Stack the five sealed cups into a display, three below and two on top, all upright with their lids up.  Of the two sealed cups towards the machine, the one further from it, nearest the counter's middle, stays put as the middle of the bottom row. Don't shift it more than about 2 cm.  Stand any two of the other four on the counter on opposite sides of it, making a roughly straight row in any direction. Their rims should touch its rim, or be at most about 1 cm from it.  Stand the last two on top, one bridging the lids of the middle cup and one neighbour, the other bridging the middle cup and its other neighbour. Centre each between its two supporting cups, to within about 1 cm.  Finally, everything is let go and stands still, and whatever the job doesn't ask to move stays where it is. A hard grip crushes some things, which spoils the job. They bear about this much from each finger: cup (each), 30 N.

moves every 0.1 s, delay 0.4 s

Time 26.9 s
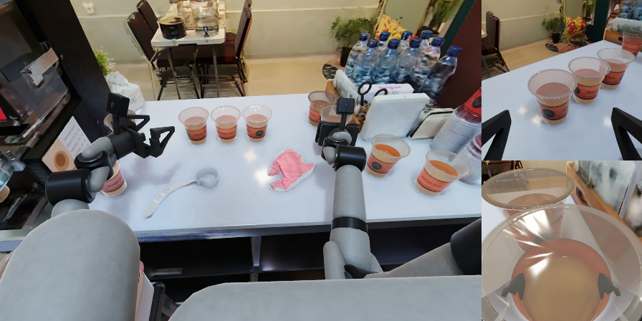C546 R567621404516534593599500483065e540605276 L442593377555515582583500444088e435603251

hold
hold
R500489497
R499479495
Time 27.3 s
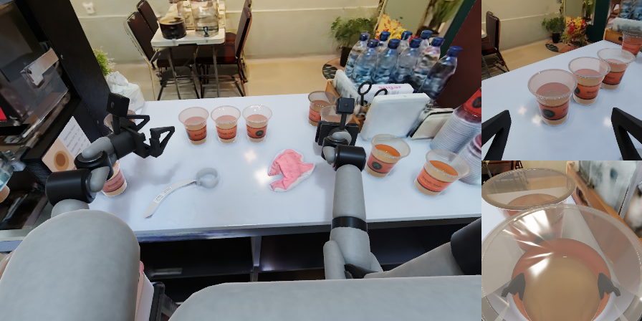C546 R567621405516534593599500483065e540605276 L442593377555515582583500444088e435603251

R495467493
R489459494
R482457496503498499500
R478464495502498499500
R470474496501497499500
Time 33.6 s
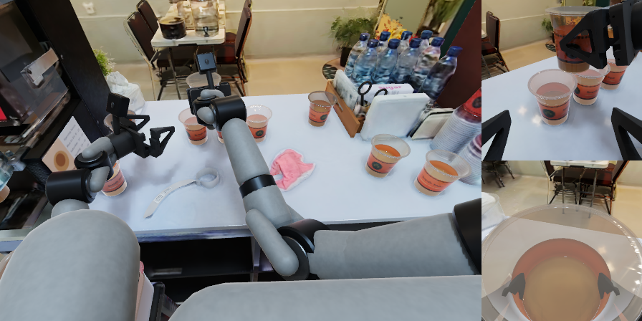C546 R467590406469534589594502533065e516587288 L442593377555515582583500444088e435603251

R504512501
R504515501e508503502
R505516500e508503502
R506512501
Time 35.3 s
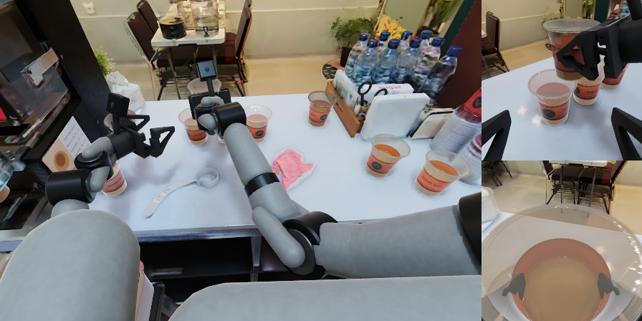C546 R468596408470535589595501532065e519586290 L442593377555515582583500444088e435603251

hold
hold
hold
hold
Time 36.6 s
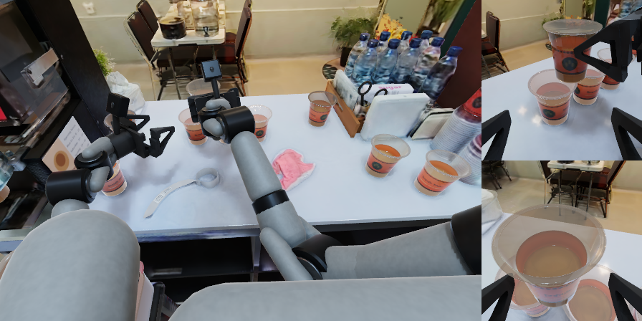C546 R473591398471532590595500531085e522594283 L442593377555515582583500444088e435603251

R534509504
R532507504499501500500
R533508504
R532507504499501500500
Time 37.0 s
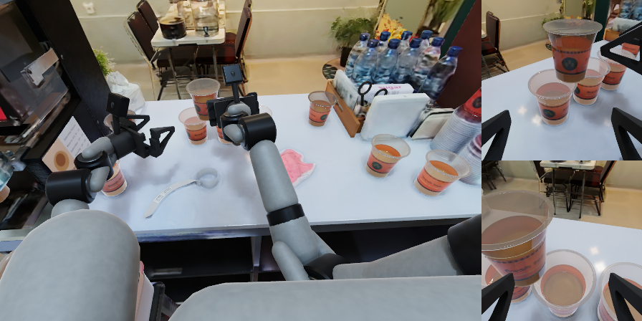C546 R486593397474533591596500528085e526599278 L442593377555515582583500444088e435603251

R532506504499501500500
R532505505500501500505
R532505505500501500505
R532505505499502500500
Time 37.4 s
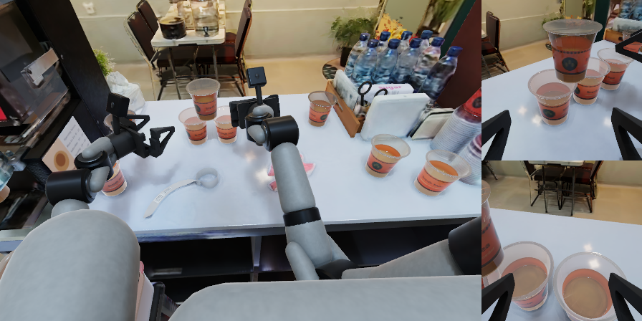C546 R501596400477534591597500524085e530601277 L442593377555515582583500444088e435603251

R531503505500502500500
R531501506501503501500
R531503505500503501500
R531503505500503500500
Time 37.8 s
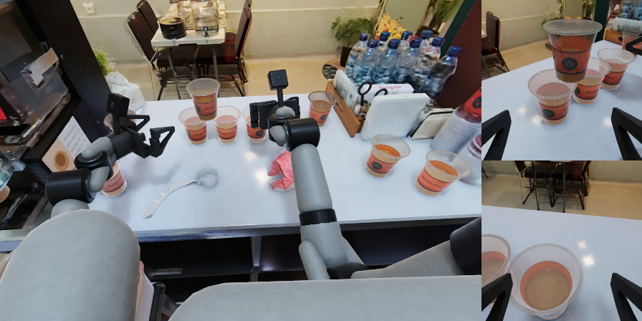C546 R515600402481535592598500521089e534603277 L442593377555515582583500444088e435603251

R531501506501504500500
R532502507501505500500
R531504507500505501500
R530505506500505501500
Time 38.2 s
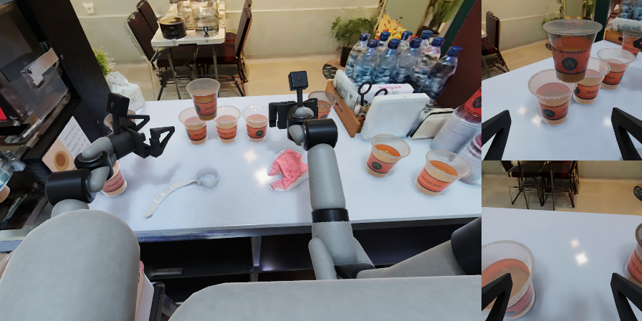C546 R528602404486535592599500515089e537603277 L442593377555515582583500444088e435603251

R529506506500505501500
R515503504
R513502504500503501500
R513502505500503501500
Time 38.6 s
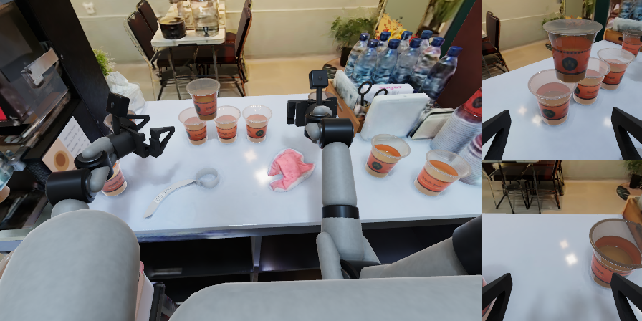C546 R543602407495534594600500505089e539603279 L442593377555515582583500444088e435603251

R517503505500504501500
R511502503
R507500503500501501500
R507501503500502500500
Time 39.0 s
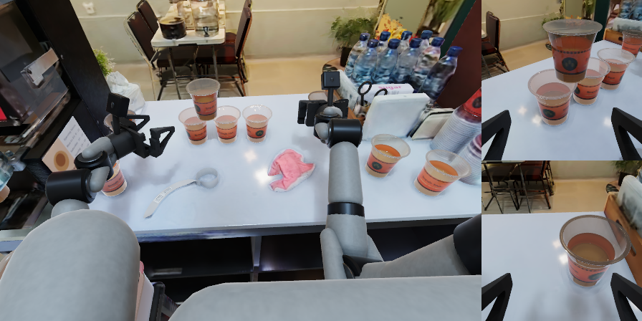C546 R552604408501534594600499499089e540602280 L442593377555515582583500444088e435603251

R506501503
R506502502
R507501502500501501500
R506502502500501501500
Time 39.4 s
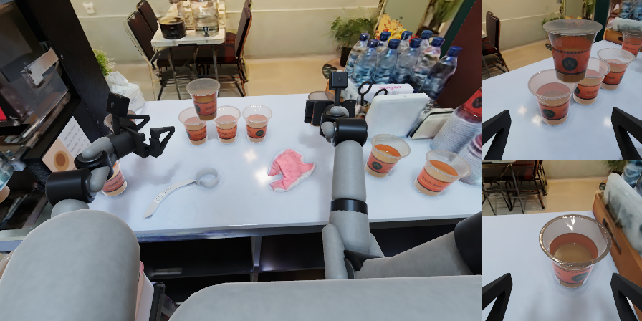C546 R557604409504534594600499495089e540601281 L442593377555515582583500444088e435603251

R505502502500501501500
R502501502
R499500502
R497500501
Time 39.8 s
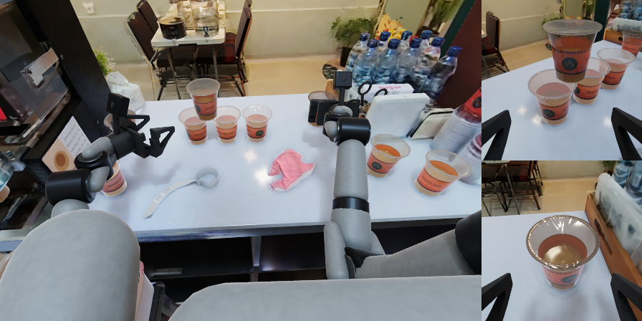C546 R561605410507534594600499493089e540601282 L442593377555515582583500444088e435603251

R497501501
R497501501
R497501501
hold
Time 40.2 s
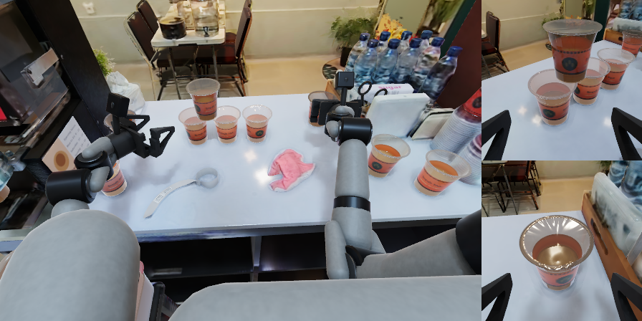C546 R562605410508534594600499492089e541601283 L442593377555515582583500444088e435603251

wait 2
R499508508
R499517515
R501523520
R502521521
R501510515
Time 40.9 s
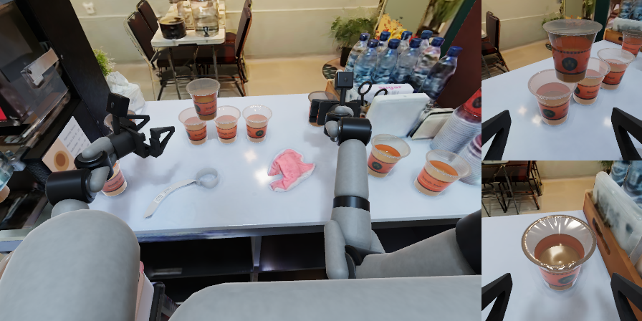C546 R562606411507534594600500493089e540600283 L442593377555515582583500444088e435603251

R500506514
R502507515
R502510514
R501505508
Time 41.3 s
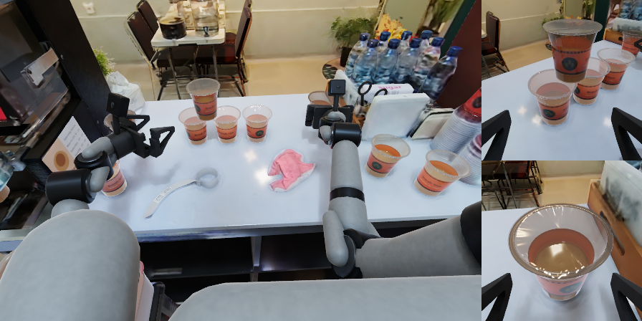C546 R561615418507535593600500493089e541596288 L442593377555515582583500444088e435603251

R502502507
R503503508
R503506507
R503504506
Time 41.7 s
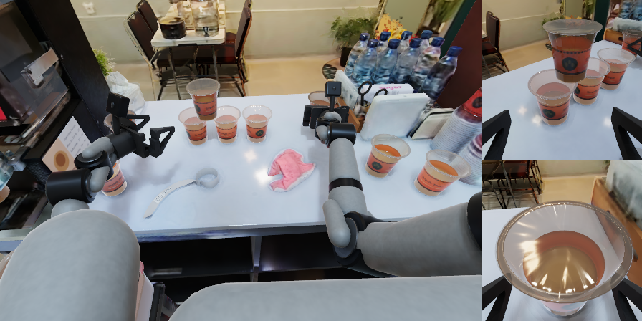C546 R561619423506535594600500493089e542592293 L442593377555515582583500444088e435603251

R503502506
R504503506
R504503505
R505501502500501499495
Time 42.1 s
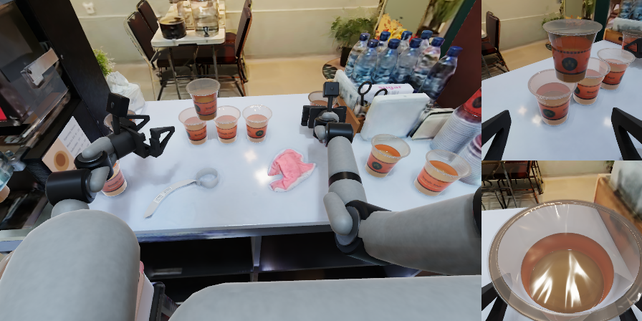C546 R561620426506535594600501493089e543588296 L442593377555515582583500444088e435603251

R505499500500501499495
R505500499500501499491
R505501499500501499491
R505501499500501499491
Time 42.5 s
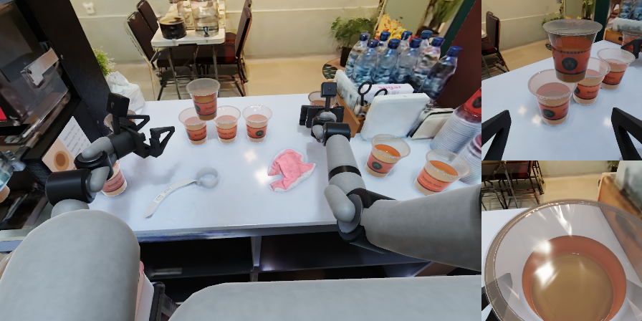C546 R560622428506534594600501493088e544585299 L442593377555515582583500444088e435603251

R503500500500500500491
R502500500500500500491
R501500500500500500491
R501500500500500500491
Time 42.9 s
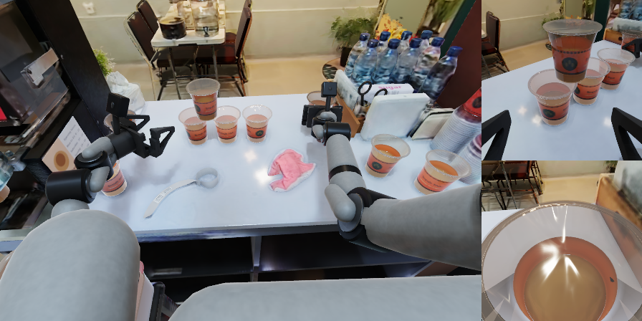C546 R561621428507534594600501493075e544585299 L442593377555515582583500444088e435603251

R501500500500500500491
R501500500500500500495
R501500500500500500495
R501500500500500500495
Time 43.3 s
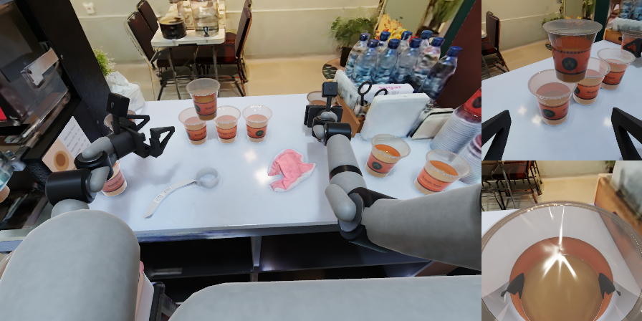C546 R561621428507534594600501493065e544585299 L442593377555515582583500444088e435603251

R500500500500500500506
hold
hold
R497489498
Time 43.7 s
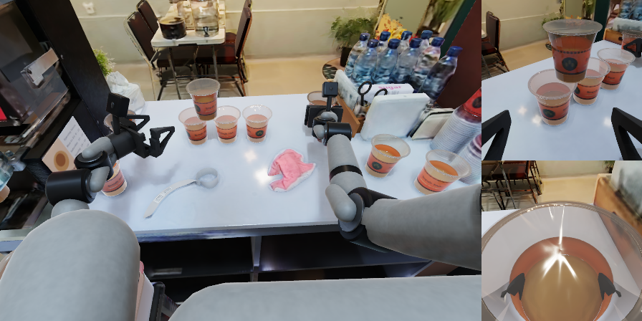C546 R562621428507534594600500492065e544585299 L442593377555515582583500444088e435603251

R495478497
R489466496
R482463495
R475465492501497501500
R474471489500497501500
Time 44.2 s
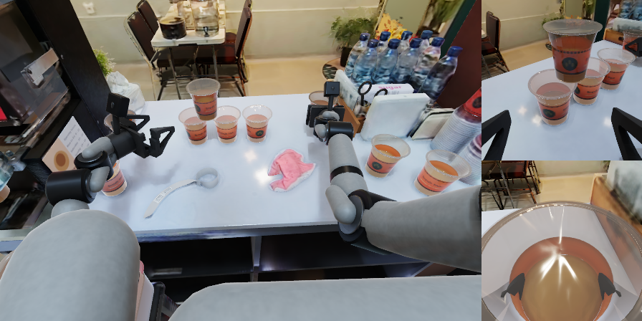C546 R563620427508535593600500491065e544586298 L442593377555515582583500444088e435603251

R470476487500497500500
R468481485500497500500
R468483484500497501500
R469483483501497501500
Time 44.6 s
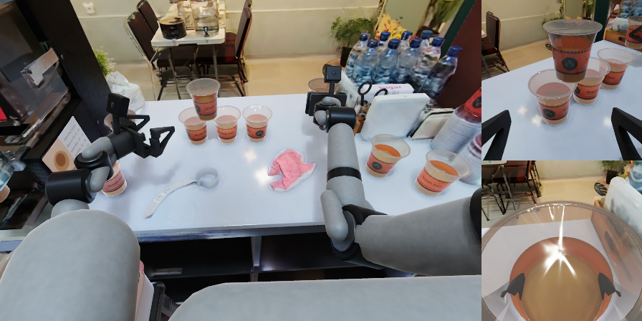C546 R558606424508535594600500492065e540591294 L442593377555515582583500444088e435603251

R470482483501498500500
R470481484501498500500
R470481484501497501500
R471481484501497501500
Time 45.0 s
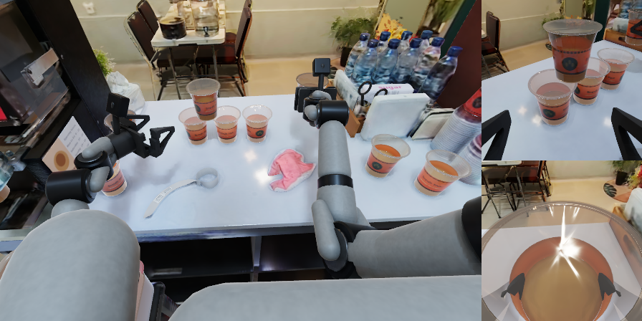C546 R546600418502535594600500497065e537594290 L442593377555515582583500444088e435603251

R470483483500497500500
R468485483500496500500
R468487483501494501500
R468490483501494501500
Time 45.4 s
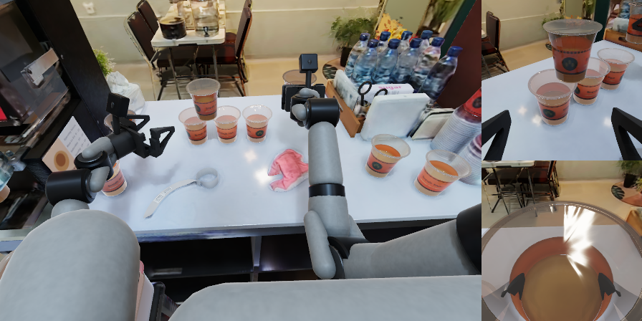C546 R534594412498535594600500502065e534597285 L442593377555515582583500444088e435603251

R468494482500492500500
R467497482500491500500
R482499489500495500500
R481499491500495501500
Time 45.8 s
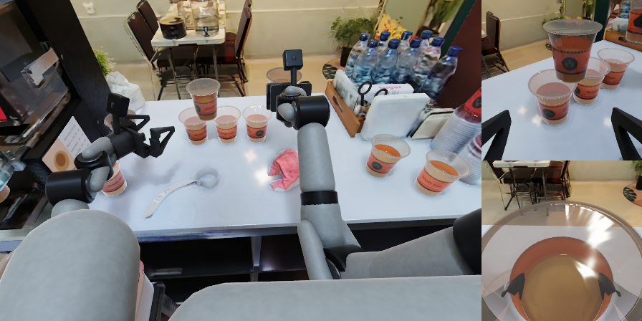C546 R522589405491535593600501509065e532599282 L442593377555515582583500444088e435603251

R479498490501494501500
R476497489501492501500
R484498492500495501500
R488497494500496500500
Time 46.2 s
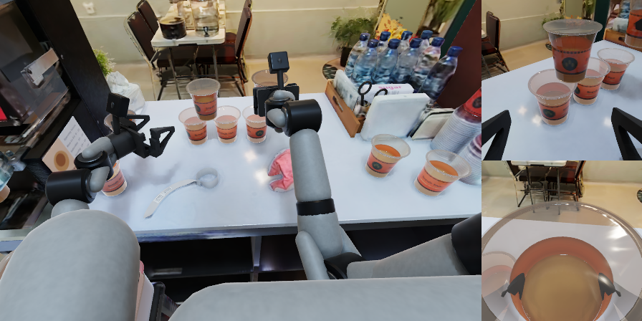C546 R513588400484535592599500517065e532600279 L442593377555515582583500444088e435603251

R486496494501496501500
R488496494501496501500
R489497494501497501500
R489497495501497501500
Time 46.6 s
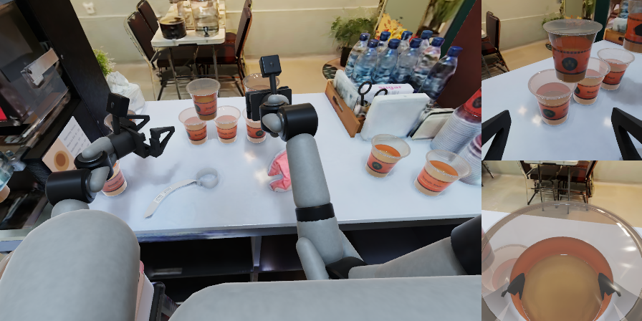C546 R506589397478535591597500524065e533601278 L442593377555515582583500444088e435603251

R489497495500497501500
R490496495501497500500
R491495496501497501500
R494496498
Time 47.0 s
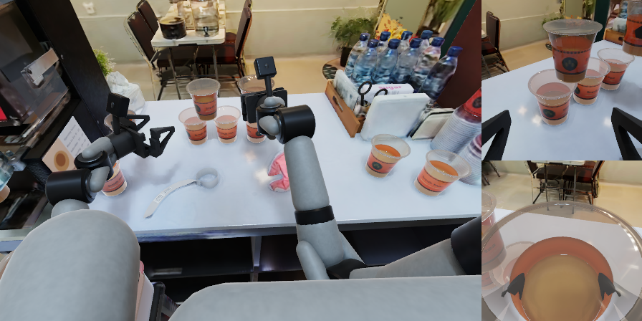C546 R503589395475535590596500527065e533602277 L442593377555515582583500444088e435603251

R497496499
R497496499
R497496499
R497496499
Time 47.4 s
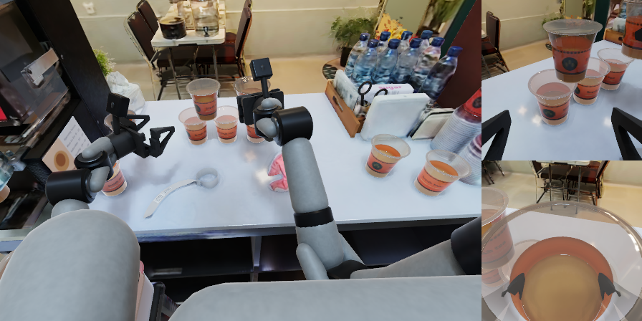C546 R501589394472535589596500529065e534602277 L442593377555515582583500444088e435603251

R498497499
R498498499
R498499499
hold
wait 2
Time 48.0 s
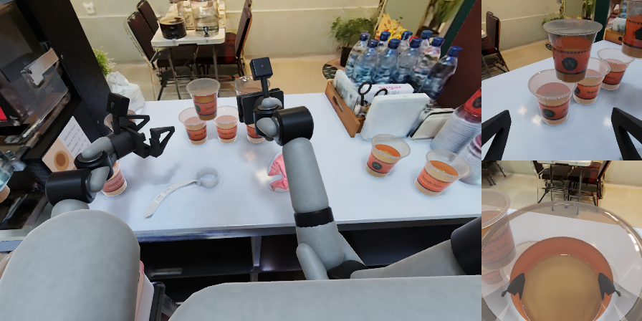C546 R500589394472535589595500530065e534602277 L442593377555515582583500444088e435603251

hold
R497502510
R493504520
R491505529
R493502529
R493499524
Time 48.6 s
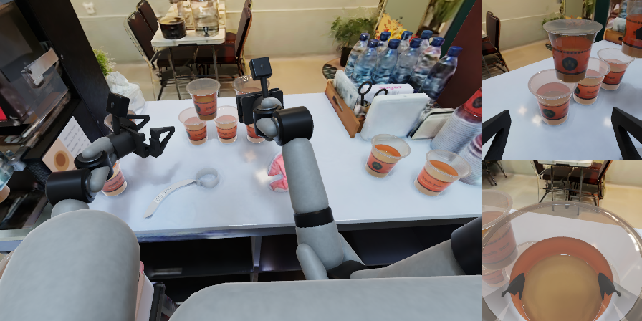C546 R500589394471535589595500530065e533602277 L442593377555515582583500444088e435603251

R494502518
R496504514
R498507511
R499505509
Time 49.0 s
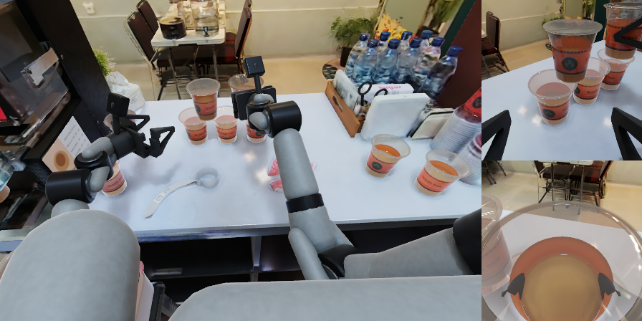C546 R496592403471535589595500531065e531598282 L442593377555515582583500444088e435603251

R500504506
R500504504
R501506503
R502509502
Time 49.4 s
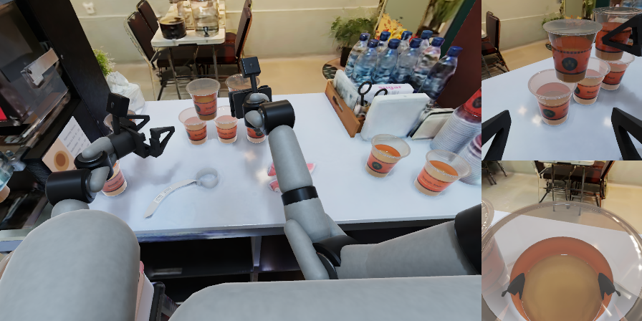C546 R495594407471535589595501531065e530596285 L442593377555515582583500444088e435603251

R502509502
R502507502
R502504502
R502502501
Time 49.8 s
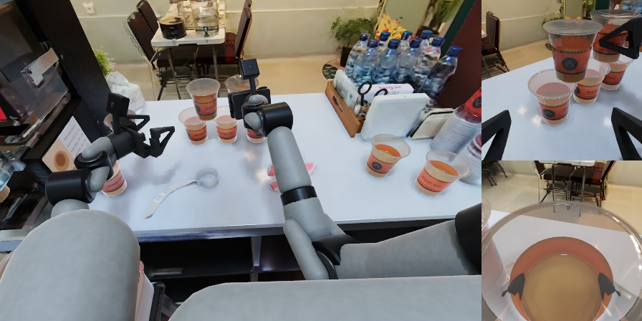C546 R494595408471534589595500531065e529596285 L442593377555515582583500444088e435603251

R502502501
R502502501
R502502501
R501502500
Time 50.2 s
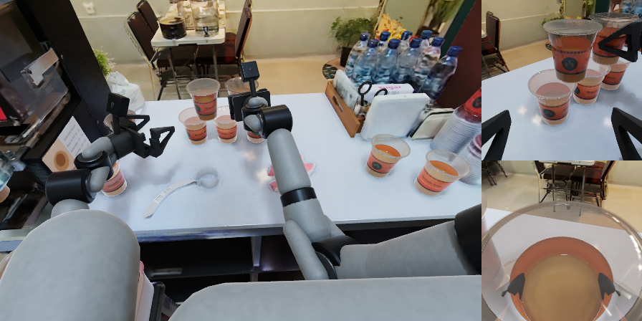C546 R494597408471534589595501531065e529596285 L442593377555515582583500444088e435603251

hold
hold
hold
R500501500499500500521
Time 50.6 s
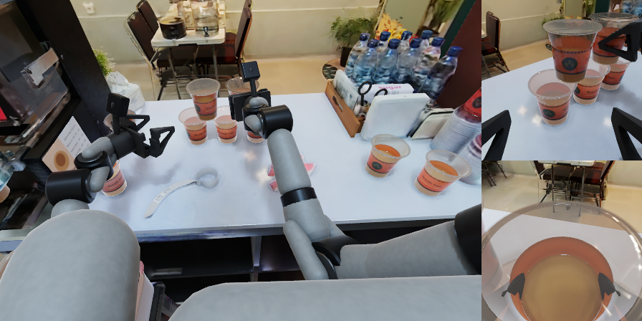C546 R494597408471534589595501531065e529596285 L442593377555515582583500444088e435603251

R500501500499500500521
R500500500500500500514
hold
hold
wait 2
